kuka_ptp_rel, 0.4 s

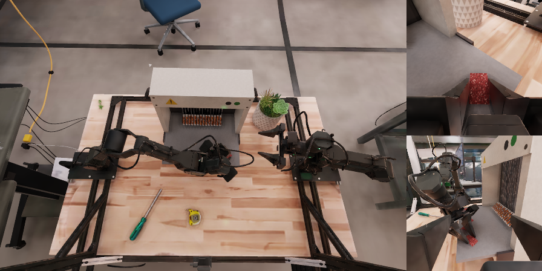R joints -11 2 1 1 -2 3, 42 -218 208, 16 99 0, 99 -16 -5, 80. L joints -7 128 88 -10 -33 -33, 31 -98 80, 49 -60 -63, -78 -63 1, 25. Camera -257 7 932, 41 0 -91, 1 -100 1

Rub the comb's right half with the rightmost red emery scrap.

L: PTP_REL {A1 2.18, A2 -0.46, A3 6.89, A4 -11.27, A5 -3.85, A6 -5.95}
L: GRIP(0.0)
